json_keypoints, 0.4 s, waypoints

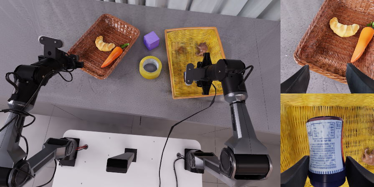R 338 -257 130, 33 8 -94, 94 6 33, 48. L 343 270 191, 70 -5 -71, -8 -100 -1, 49. Camera 20 -30 771, 32 2 -95, 9 -100 1
{"right": {"points": [299.3, -267.2, 243.1, 306.2, -259.6, 118.7, 370.7, -255.2, 141.4]}, "left": {"points": [258.8, 276.2, 276.7, 339.8, 235.5, 190.9, 345.6, 304.1, 191.5]}}

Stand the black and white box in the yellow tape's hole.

{"right": {"points": [316.9, -191.7, 273.3, 376.1, -229.5, 175.3, 395.0, -216.6, 184.9]}, "left": {"points": [258.0, 275.4, 275.9, 340.2, 235.4, 190.8, 345.2, 304.2, 191.3]}}
